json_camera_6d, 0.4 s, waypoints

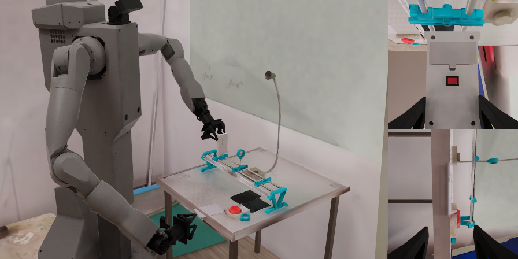R -2 373 1734, 63 -26 73, 1 -94 -34, 48. L 130 40 2090, 50 71 -49, 81 -20 55, 55. Camera 950, 0 -94 -34
{"right": {"position": [-0.002, 0.373, 1.734], "rotation": [-0.776, -0.222, 0.590, 0.010, -0.940, -0.340], "gripper": 0.048}, "left": {"position": [0.130, 0.040, 2.090], "rotation": [-0.297, 0.673, 0.678, 0.810, -0.197, 0.552], "gripper": 0.055}}

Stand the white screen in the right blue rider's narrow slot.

{"right": {"position": [-0.004, 0.375, 1.737], "rotation": [-0.775, -0.220, 0.593, 0.009, -0.941, -0.338], "gripper": 0.049}, "left": {"position": [0.129, 0.049, 2.093], "rotation": [-0.298, 0.675, 0.675, 0.814, -0.191, 0.549], "gripper": 0.045}}
